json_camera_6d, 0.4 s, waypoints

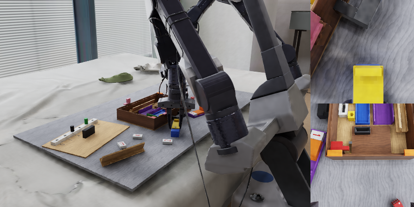R 127 -109 1278, -10 98 15, -81 -17 57, 94. L 69 72 1004, 0 95 32, 99 4 -12, 26. Camera 436, 0 -95 -32
{"right": {"position": [0.127, -0.109, 1.278], "rotation": [-0.584, 0.059, -0.810, -0.805, -0.170, 0.568], "gripper": 0.094}, "left": {"position": [0.069, 0.072, 1.004], "rotation": [0.130, -0.313, 0.941, 0.991, 0.045, -0.122], "gripper": 0.026}}

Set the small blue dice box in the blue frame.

{"right": {"position": [0.127, -0.109, 1.278], "rotation": [-0.584, 0.059, -0.810, -0.805, -0.170, 0.568], "gripper": 0.095}, "left": {"position": [0.069, 0.015, 0.985], "rotation": [0.176, -0.315, 0.933, 0.984, 0.070, -0.162], "gripper": 0.000}}
